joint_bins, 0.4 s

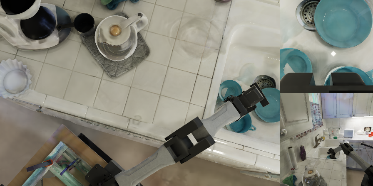R joints -16 159 120 -27 5 4, 531 -164 -139, 37 -21 -91, -36 -93 6, 3. Camera 148 -1 1252, 14 12 -98, 66 -75 0

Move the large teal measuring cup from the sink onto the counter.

145 95 164 61 132 138 0
